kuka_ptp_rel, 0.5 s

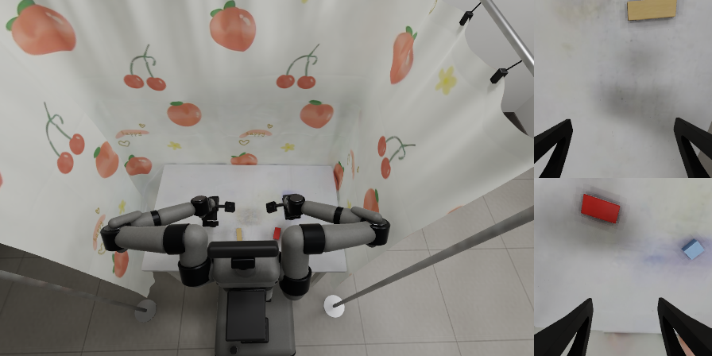R joints -54 72 -79 -141 -14 56 -59, 300 -180 175, 2 -4 -100, 100 10 2, 56. L joints -48 72 -73 -142 -3 59 -51, 292 170 159, 0 -5 -100, -100 -5 0, 89. Camera -199 -46 1370, 50 -2 -87, -2 -100 1

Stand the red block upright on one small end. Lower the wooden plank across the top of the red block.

R: PTP_REL {A1 -8.38, A2 -5.24, A3 -13.40, A4 4.11, A5 -7.61, A6 -7.14, A7 0.02}
R: GRIP(57.8)
L: PTP_REL {A1 7.10, A2 -5.00, A3 -2.82, A4 3.17, A5 9.71, A6 -2.80, A7 18.16}
L: GRIP(89.1)
